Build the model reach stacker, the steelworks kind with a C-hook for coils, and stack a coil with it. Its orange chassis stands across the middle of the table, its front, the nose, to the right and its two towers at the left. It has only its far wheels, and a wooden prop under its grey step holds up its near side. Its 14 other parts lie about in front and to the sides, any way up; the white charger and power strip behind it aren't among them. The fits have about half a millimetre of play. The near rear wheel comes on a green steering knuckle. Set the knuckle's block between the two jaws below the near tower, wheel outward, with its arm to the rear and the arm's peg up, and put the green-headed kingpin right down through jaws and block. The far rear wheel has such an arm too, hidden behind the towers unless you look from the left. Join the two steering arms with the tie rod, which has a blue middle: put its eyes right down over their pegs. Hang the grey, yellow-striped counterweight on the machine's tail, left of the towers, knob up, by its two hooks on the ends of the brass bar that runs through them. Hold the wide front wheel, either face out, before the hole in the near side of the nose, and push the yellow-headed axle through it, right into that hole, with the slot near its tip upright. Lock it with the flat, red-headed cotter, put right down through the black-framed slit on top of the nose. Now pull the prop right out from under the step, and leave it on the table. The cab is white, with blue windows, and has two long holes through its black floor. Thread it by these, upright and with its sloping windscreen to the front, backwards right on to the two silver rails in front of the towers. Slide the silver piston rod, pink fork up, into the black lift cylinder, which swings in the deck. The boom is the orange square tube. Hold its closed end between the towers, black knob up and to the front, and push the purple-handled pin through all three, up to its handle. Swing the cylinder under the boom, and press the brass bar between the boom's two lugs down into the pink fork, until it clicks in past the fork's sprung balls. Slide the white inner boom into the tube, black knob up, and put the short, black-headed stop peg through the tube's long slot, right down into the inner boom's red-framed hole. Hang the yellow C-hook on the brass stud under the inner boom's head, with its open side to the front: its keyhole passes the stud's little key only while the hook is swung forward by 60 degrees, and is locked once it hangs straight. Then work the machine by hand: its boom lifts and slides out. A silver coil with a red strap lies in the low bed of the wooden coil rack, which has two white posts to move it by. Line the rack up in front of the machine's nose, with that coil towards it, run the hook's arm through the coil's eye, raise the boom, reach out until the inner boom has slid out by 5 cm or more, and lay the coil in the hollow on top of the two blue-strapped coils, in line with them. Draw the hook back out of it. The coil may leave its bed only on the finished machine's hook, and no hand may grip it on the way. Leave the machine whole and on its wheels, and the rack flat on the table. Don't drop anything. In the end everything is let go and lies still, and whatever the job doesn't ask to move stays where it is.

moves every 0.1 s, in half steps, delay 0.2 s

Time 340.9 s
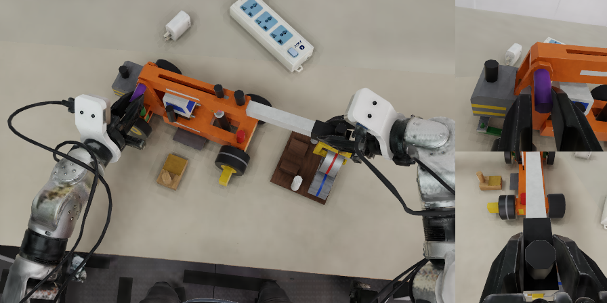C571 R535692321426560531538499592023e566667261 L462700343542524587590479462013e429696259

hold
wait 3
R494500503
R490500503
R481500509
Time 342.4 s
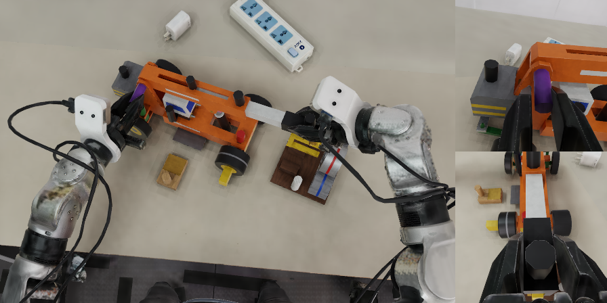C571 R524693326426561530538501592023e561667267 L462700343543524587590479462013e429696259

R489498510
R497502507504500497490
R501506504504500499490
R503512504505498503490
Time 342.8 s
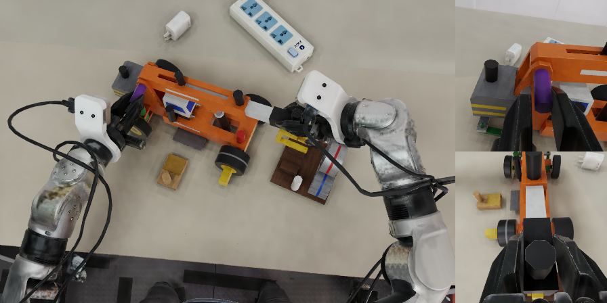C571 R520693327427561529538502592023e558667269 L462700343543524587590479462013e429696259

R504520501505500507490
R506524501505500509490
R506522499505500509490
R506518501505500507490
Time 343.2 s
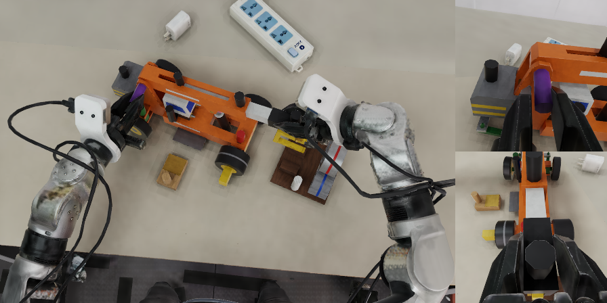C571 R520695328424558530538501593023e558670269 L462700343543524587590479462013e429696259

R506516501505500507490
R506514501503500506490
R506514499503500506490
R506508499
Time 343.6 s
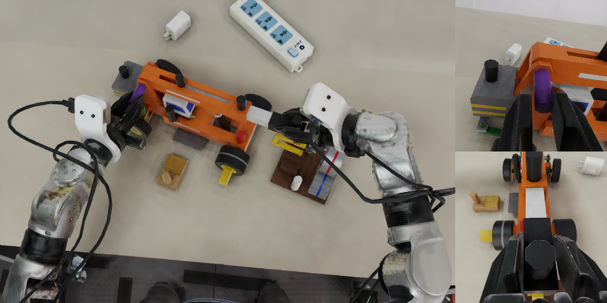C571 R520699328421553532538500593023e559673268 L462700343543524587590479462013e429696259

R506508499503500504490
R506510501
R506508501
R506502501
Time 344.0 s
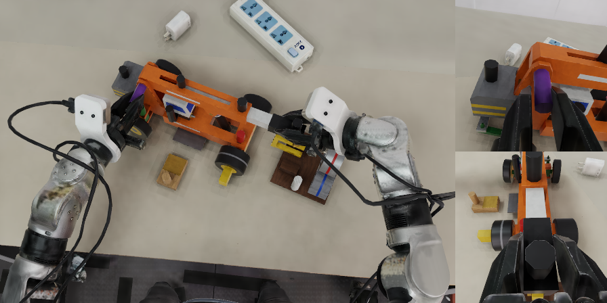C571 R520701328420550533538500593023e559675267 L462700343543524587590479462013e429696259

R506502499
R506502499
R506502499
R506502499
R504502499
R504502499
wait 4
